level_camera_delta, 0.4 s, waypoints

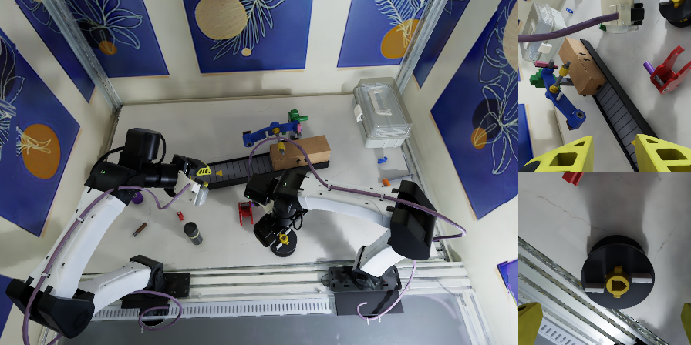R 31 817 323, -7 100 2, 73 4 68, 92. L -158 662 400, 70 64 32, -33 69 -64, 25. Camera 941, -3 85 53, 100 3 0

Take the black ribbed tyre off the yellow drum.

R513500492497499494501 L500500500500500500499
